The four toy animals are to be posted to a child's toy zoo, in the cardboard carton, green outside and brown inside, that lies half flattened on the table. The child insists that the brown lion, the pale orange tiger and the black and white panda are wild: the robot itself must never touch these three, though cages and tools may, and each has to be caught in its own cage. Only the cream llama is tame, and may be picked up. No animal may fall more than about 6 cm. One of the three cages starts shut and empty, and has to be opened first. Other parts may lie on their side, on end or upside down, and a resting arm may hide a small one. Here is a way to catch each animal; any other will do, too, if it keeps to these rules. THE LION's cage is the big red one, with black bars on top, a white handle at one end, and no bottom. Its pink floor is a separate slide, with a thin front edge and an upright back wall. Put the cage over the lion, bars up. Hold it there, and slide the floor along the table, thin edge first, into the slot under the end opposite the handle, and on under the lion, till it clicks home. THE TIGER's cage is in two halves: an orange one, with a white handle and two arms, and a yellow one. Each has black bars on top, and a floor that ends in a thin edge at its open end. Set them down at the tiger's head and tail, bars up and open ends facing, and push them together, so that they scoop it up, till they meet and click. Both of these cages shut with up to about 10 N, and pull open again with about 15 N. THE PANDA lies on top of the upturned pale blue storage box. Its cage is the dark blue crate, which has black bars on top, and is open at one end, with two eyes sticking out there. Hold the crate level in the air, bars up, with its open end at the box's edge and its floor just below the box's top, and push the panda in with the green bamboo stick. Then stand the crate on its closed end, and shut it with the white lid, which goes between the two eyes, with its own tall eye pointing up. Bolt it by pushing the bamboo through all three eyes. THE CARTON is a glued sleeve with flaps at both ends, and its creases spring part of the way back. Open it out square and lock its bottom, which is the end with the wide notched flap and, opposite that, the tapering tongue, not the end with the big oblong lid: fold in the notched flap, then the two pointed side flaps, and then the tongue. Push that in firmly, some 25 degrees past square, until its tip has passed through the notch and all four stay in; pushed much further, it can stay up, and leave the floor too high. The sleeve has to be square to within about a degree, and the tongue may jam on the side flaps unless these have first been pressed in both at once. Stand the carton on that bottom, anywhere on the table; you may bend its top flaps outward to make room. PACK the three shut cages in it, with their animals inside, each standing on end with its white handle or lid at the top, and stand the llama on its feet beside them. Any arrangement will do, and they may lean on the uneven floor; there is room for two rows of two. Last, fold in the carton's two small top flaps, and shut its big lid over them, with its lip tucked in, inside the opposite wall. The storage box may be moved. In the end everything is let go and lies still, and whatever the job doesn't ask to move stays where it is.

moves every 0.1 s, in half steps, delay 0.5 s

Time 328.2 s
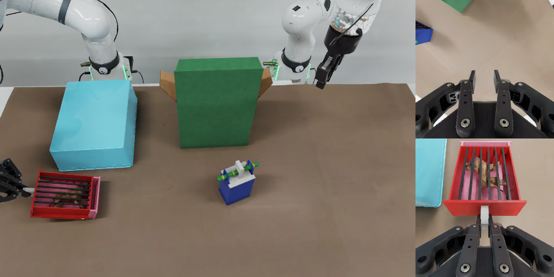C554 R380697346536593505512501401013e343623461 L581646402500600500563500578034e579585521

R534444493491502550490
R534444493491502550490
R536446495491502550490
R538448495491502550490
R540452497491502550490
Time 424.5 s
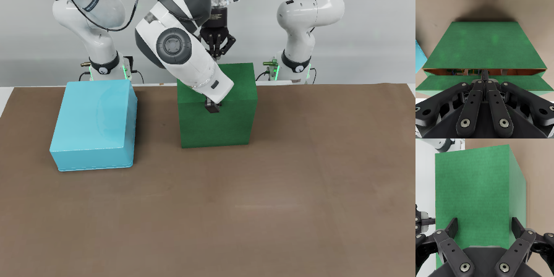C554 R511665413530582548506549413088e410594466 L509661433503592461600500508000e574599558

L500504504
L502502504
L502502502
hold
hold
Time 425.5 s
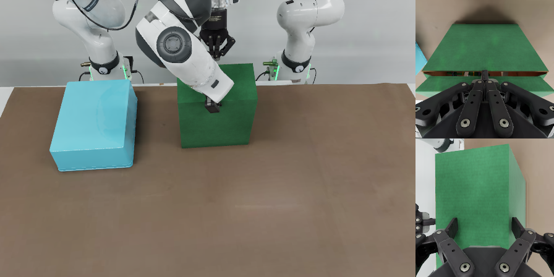C554 R511666413530583548506548413088e410594467 L509662433503593463600500508000e574598557

R500502500492502498500 L502502504
R500502500490502500500 L502504504
R500502500490502500500 L502502502
R500502500492502500500 L502502502
L502504502
L504504502
L504504502
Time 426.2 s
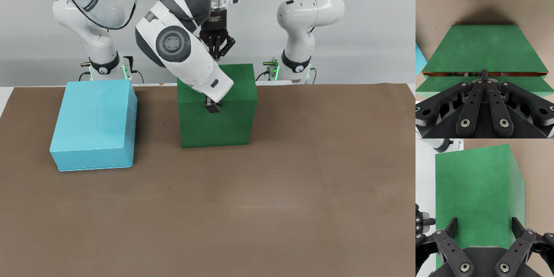C554 R511666413531583546506546412088e410593468 L509663434503593463600500508000e574598557

L504504502
R500500500494500500500 L504504502
R500502502490500498500 L504504502
R500502502488500498500 L504504502
R500504502486502498500 L504504502
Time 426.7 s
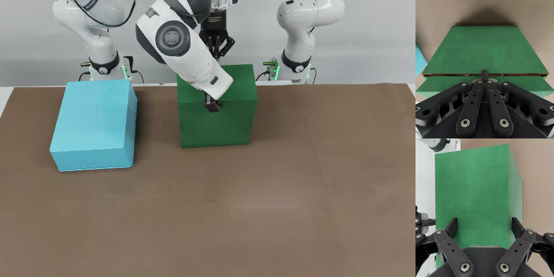C554 R511666413531584544506544411088e410592470 L509663434503593464600500508000e574598557

R500502502490502500500 L504504502
L502504502
R500502504 L502504502
R500502504 L502504502
R500502504 L502504502
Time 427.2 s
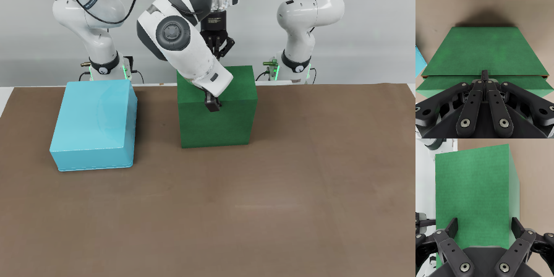C554 R511667412531587539506539408088e410591473 L509664434504593464600499508000e574598557

hold
hold
hold
R502496500
R504494500
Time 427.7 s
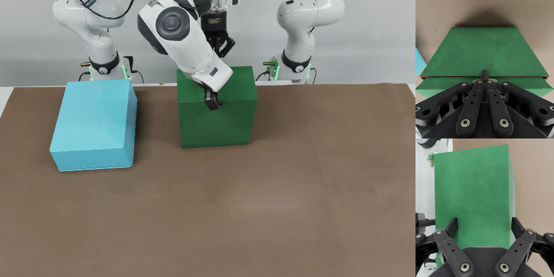C554 R511667413531588535505535407088e410589476 L509664434504593464600499509000e574598557

R504494500 L502496502
R504494500 L504496502
R504494500 L504496502
R504494500 L502498502
R504494500
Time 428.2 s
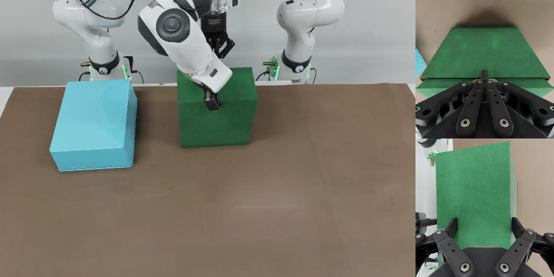C554 R510668413531588536505536407088e410589476 L509665434503593463600500508000e574599558

R504494500
R504496500
R504496500
R502498500496498498500 L500494514500502500500
R502500500492498498500 L497486524
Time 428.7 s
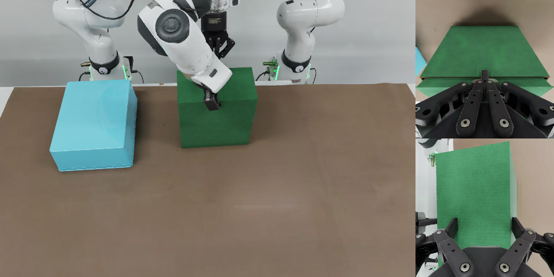C554 R510668413531588536505536407088e409589475 L509664434503592462600500508000e574599559

R502500500488498498500 L497480536498500500500
R500504500484500500500 L497476542496500498500
R498506500480502499500 L499476544494498498500
R496508502480502499500 L501478540494496498500
R494506504482502502500 L503484532496494498500
R492510504484502502500 L505488526496494500500
R492510502486502502500 L503492522498494500500
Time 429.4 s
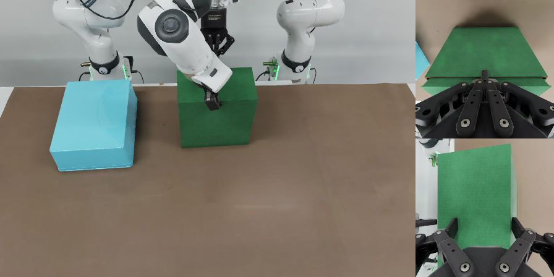C554 R511667413532588535507535407088e409589476 L508662438502592462600501506000e576600561

R492512502486500502500 L503492520
R492514502488500502500 L503494522
R492516502488502502500 L502494518
R492518502486502502500 L502496514
R492520500484502502500 L502498510
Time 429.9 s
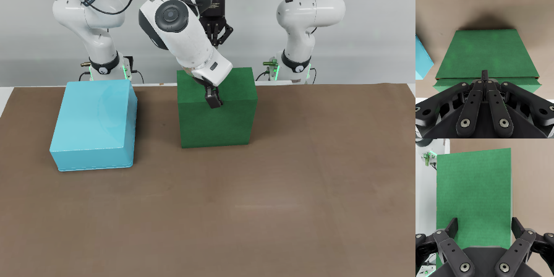C554 R512667413533590529507528404088e410587480 L507658443502591458600500506000e579603566

R492520500480502501500 L502500506
R492520500480502501500 L502502506
R492516500482502502500 L500502504
R492514500486502502500
R492512502490500502500
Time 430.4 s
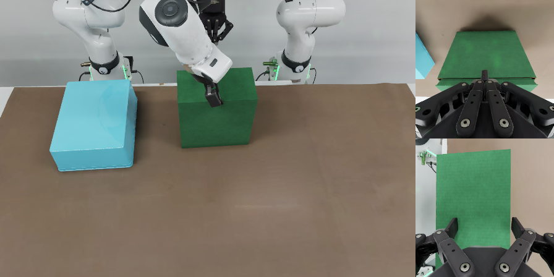C554 R512667413534591526508525403088e410586483 L507657445502591458600500506000e580605568

R492512502492500502500
R492512502492500502500
R492512502494500502500
R492508502
R492508502
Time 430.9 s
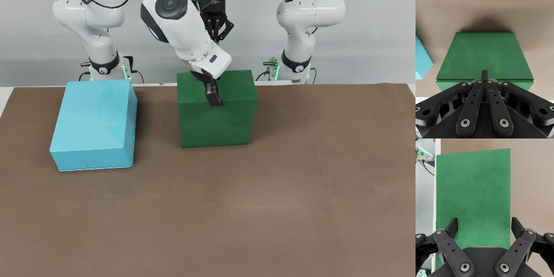C554 R512668412534592520507519402088e410585486 L508658446503591459600500508000e580605568

R492508502
R492510502
R494510502
R494510502
R494510502
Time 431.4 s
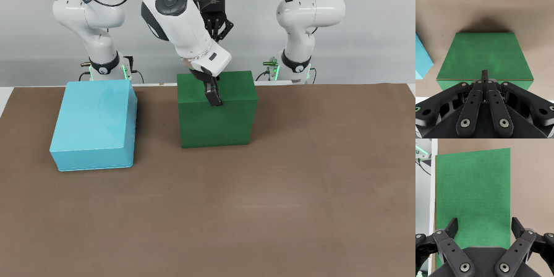C554 R511668412534593516507515401088e410585488 L508657446503591459600500508000e580605568

R494510502
R494510502
R494510502
R494482492508500502500 L530492501498500498540
R497454480512500502500 L558486503498500498540
R497426470518500502500 L586480508498500500540
R505424466516500500500 L580484508498502498540
R499420460512500500500 L590486512496506498540
R487426460510502500500 L596488514496506496540
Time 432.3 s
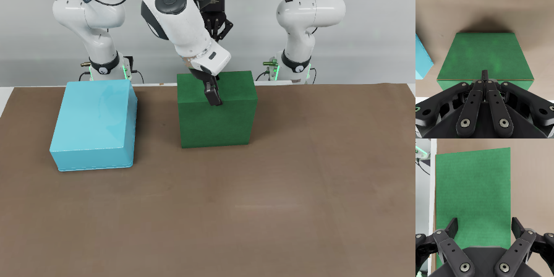C554 R511668413534593517507516401088e410585488 L508657446503591459600500509007e581605569

R473428459510502500500 L606486515496506496535
R479438463508502500500 L588490512496506496521
R463442469 L588492512496508496509
R447446477502500498500 L594492512496508496500
R426446482500500498500 L606490513498508496500
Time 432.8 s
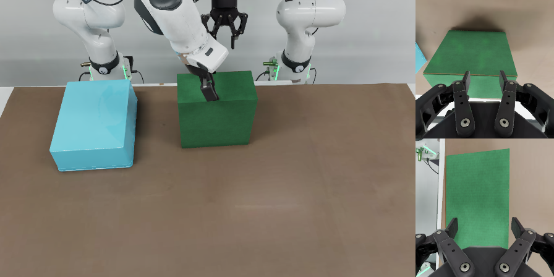C554 R507660411532592523508521403088e409585487 L519653447503591459599501511065e584608573

R442448489 L586496512498508496500e563522524
R434448494496502498500 L588496512498508498500e569522522
R430450502 L590498514498508496500
R418448504494502498500 L600496515500508498500
R436454502 L580500512500508498500
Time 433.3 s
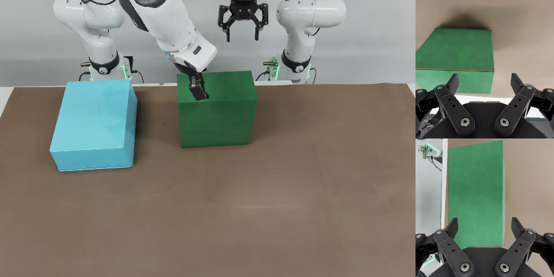C554 R498655407532591525508524403088e408585488 L534649448504591459599501512087e590612578

R432452502 L554506509500508496500e564510506
R428452504496502498500 L530512507498508496500e562498498
R424452504 L514516504500510496500
R438454502 L508518502500508498500
R448456503496502498500 L508518498
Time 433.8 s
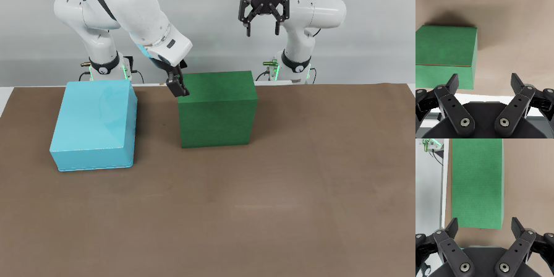C554 R485650406532592523508522403088e407583495 L549646450503591459599502512087e598616582

R458458503 L506516494e544482483
R464460503 L502510494e541480481
R468460503 L496506496
R472462503 L492504498
R478464503498500496500 L492502496
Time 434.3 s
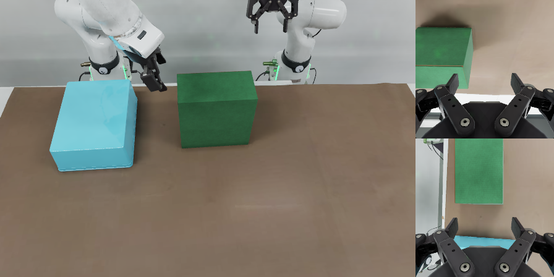C554 R471647406532592521507520402088e407582503 L552646452504591458600500509087e604617583

R482464502 L496498492
R484464504 L498498494e506480484
R484464504 L500496496e510484486
R486464504 L498494500
R490466502 L496492502
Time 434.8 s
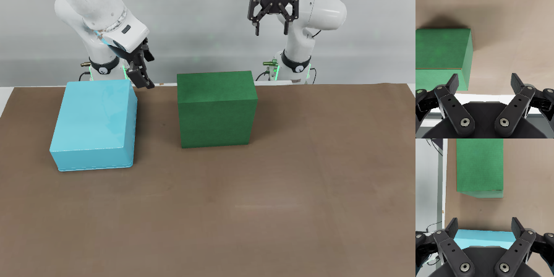C554 R464645406532593520507518402088e407582507 L553647452503590457600501507087e610616581

R496468502 L496492504
R500470502 L500496502
R504470502 L502498502
R504470502
R502472500
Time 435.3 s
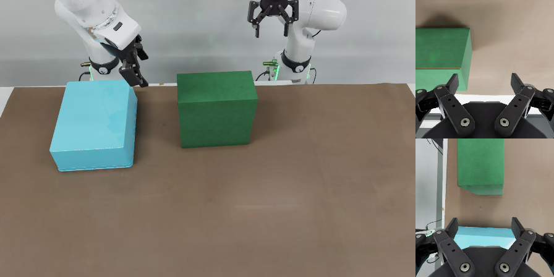C554 R461644406532593519507518402087e407582508 L552648451503590457600500508087e611614580

R504476498 L502502504
R504482496 L502502504
R504490496
R504498496
R504502496
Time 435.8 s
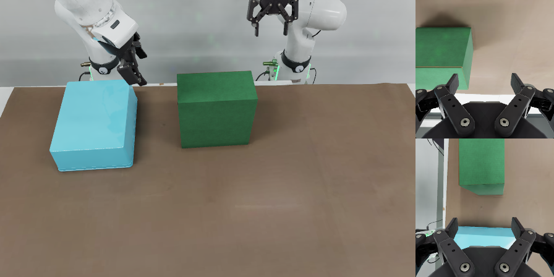C554 R460642407533593519506518402087e407582509 L552647450503590457600500508087e611614579

R504504496
R504504496
R504504496
R504504496
R502504496
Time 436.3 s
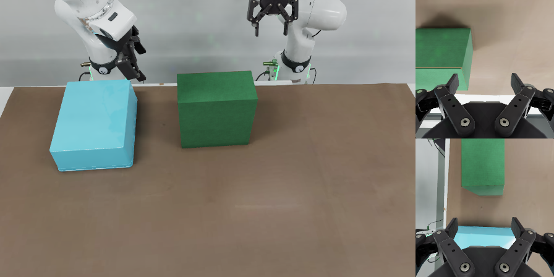C554 R461640407533593518507517402087e407582509 L552647451503591458600500508087e612614579

R502502496
hold
hold
hold
hold
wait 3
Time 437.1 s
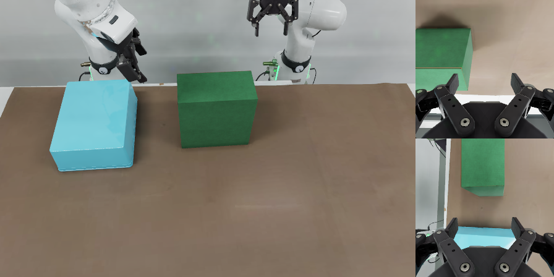C554 R461640407534592520507518402087e406582508 L552647451503591458600500508087e612614579

hold
hold
hold
hold
hold
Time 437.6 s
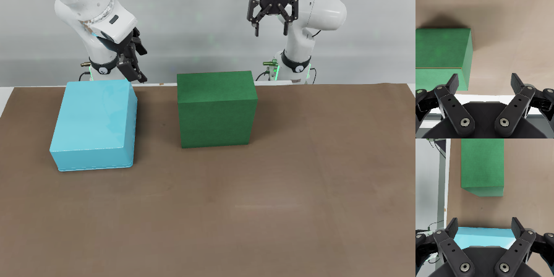C554 R461640407534592519507518402087e406582508 L552647451503591458600500508087e612614579

hold
hold
hold
hold
hold
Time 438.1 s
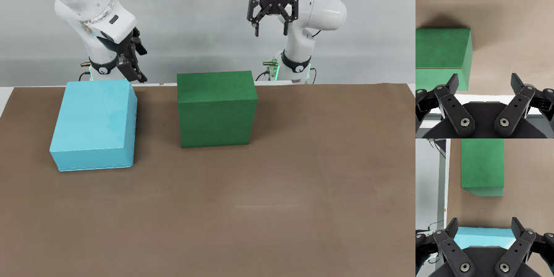C554 R461640407534592519507518402087e406582508 L552647451503591458600500508087e612614579

done
